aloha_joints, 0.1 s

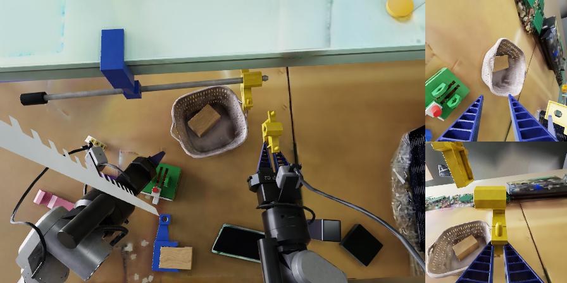R joints -6 -36 44 -131 42 57 -16, 424 -131 197, 97 9 -21, 6 -99 -13, 16. L joints -9 38 -12 -138 32 75 4, 393 134 184, 66 -33 -68, 42 -58 69, 41. Camera 253 2 924, 24 0 -97, 0 -100 0
[-0.159, 0.665, -0.210, -2.416, 0.558, 1.303, 0.068, 0.40, -0.103, -0.625, 0.775, -2.292, 0.739, 0.988, -0.278, 0.15]

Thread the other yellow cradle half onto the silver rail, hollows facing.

[-0.203, 0.703, -0.183, -2.391, 0.566, 1.395, 0.046, 0.39, -0.178, -0.667, 0.721, -2.324, 0.636, 1.053, -0.360, 0.00]
